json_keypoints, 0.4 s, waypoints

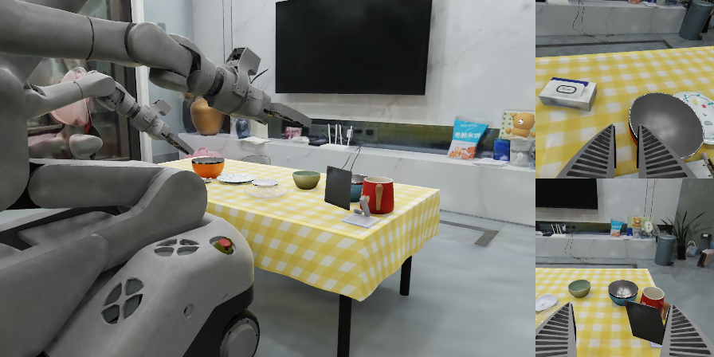R 339 -265 255, 93 -1 -37, -1 -100 1, 118. L 562 369 96, 73 -25 -63, -25 -96 9, 28. Camera -444 -872 338, 75 63 -22, 65 -76 0
{"right": {"points": [227.7, -263.9, 299.1, 340.0, -196.6, 254.4, 338.7, -334.2, 255.7]}, "left": {"points": [474.2, 398.4, 171.7, 556.3, 345.3, 98.0, 568.3, 391.9, 93.6]}}

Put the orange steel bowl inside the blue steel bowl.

{"left": {"points": [519.4, 378.7, 137.2, 601.2, 323.7, 64.4, 614.0, 371.5, 59.6]}}
